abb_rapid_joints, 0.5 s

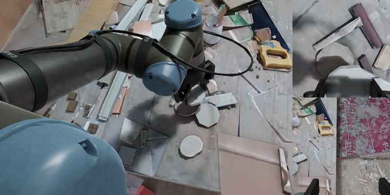R joints -72 -54 -111 -78 84 15, 372 -321 430, 47 2 -88, 1 -100 -2, 88. L joints -98 -103 -117 -51 84 -56, 468 45 75, 0 -10 -100, 74 -66 6, 68. Camera 77 -2 767, 44 23 -86, 25 -96 -13
T_ROB_R: MoveAbsJ [-72.2,-54.2,-111.1,-78.4,84.2,15.5], vmax, fine, tool0;
T_ROB_R: g_MoveTo 87.6;
T_ROB_L: MoveAbsJ [-97.6,-103.0,-116.8,-51.3,83.9,-55.7], vmax, fine, tool0;
T_ROB_L: g_MoveTo 67.8;

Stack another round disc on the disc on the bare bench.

T_ROB_L: MoveAbsJ [-106.2,-92.1,-133.0,-46.4,89.0,-63.8], vmax, fine, tool0;
T_ROB_L: g_MoveTo 57.5;
